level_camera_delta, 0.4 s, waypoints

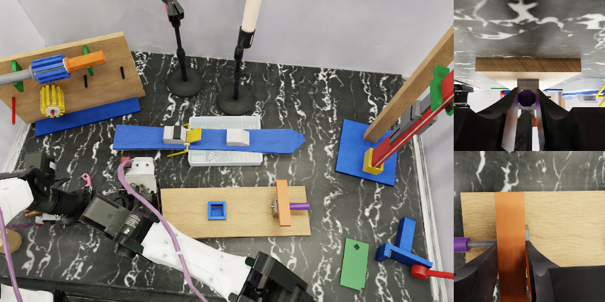R -173 805 223, -2 72 69, 100 1 3, 26. L -273 845 217, 51 86 3, -4 0 100, 17. Camera 893, 1 91 41, 100 -1 0

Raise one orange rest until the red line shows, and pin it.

R500488500502501501474 L494497502499503501483
